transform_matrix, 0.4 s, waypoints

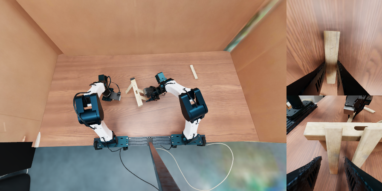R 301 11 73, -20 75 -64, 97 26 0, 49. L 330 298 15, 0 0 -100, -98 18 0, 23. Camera 28 25 917, 33 1 -94, -3 -100 -2
right matrix: -0.163 0.967 -0.198 0.301 0.614 0.256 0.746 0.011 0.772 0.000 -0.635 0.073; gripper: 0.049
left matrix: -0.176 -0.984 0.005 0.330 -0.984 0.176 0.002 0.298 -0.003 -0.004 -1.000 0.015; gripper: 0.023

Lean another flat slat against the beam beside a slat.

right matrix: -0.176 0.983 -0.058 0.311 0.657 0.161 0.737 -0.019 0.733 0.091 -0.674 0.131; gripper: 0.057
left matrix: -0.137 -0.988 0.071 0.332 -0.984 0.128 -0.125 0.282 0.115 -0.087 -0.990 0.078; gripper: 0.000
